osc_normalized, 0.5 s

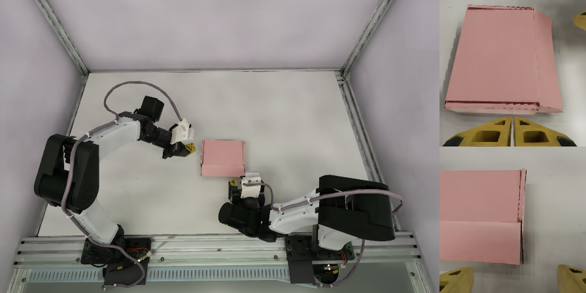R 203 -90 51, 92 5 -39, 4 -100 -4, 56. L 300 82 96, -3 -78 -63, -100 3 1, 0. Camera -112 -5 852, 49 -1 -87, -2 -100 0

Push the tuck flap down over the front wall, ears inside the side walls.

[0.046, 0.320, 0.018, 0.045, 0.003, -0.023, -0.21, 0.013, -0.220, -0.053, 0.001, -0.016, -0.033, 1.00]
